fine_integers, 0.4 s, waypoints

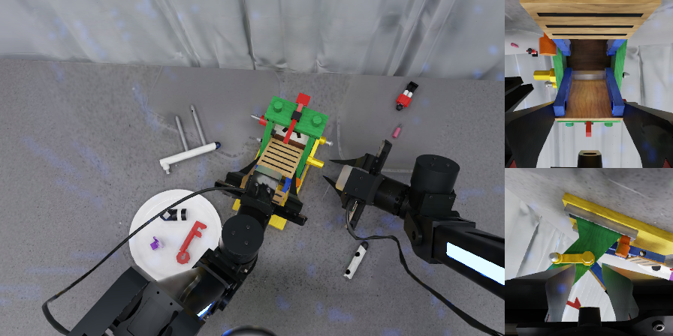R 442 -158 99, 54 70 -46, -83 39 -38, 31. L 441 -47 117, 88 -41 -25, 42 91 0, 70. Camera 235 0 768, 31 -1 -95, -2 -100 0
44181,-15798,9919,-12970,16076,2854,3099,44079,-4662,11678,3972,17943,-3041,6996

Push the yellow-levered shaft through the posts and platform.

44181,-15798,9919,-12868,16054,2779,3210,45082,-5147,12893,4071,17921,-3097,6740
